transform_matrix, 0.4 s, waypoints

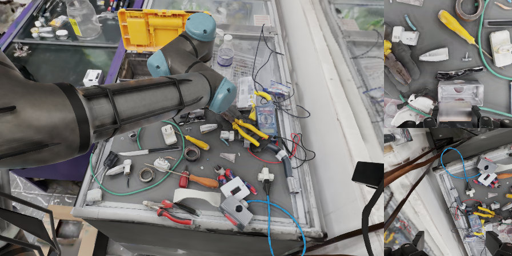R 378 -223 427, 48 1 -88, -1 100 1, 88. L 689 213 111, 15 9 -98, -51 86 0, 47. Camera 145 -6 768, 51 22 -83, 40 -92 0
right matrix: -0.877 -0.011 0.481 0.378 -0.007 1.000 0.010 -0.223 -0.481 0.005 -0.877 0.427; gripper: 0.088
left matrix: -0.846 -0.512 0.148 0.689 -0.504 0.859 0.090 0.213 -0.173 0.002 -0.985 0.111; gripper: 0.047

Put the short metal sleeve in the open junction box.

left matrix: -0.846 -0.513 0.144 0.693 -0.505 0.858 0.091 0.217 -0.171 0.004 -0.985 0.080; gripper: 0.007
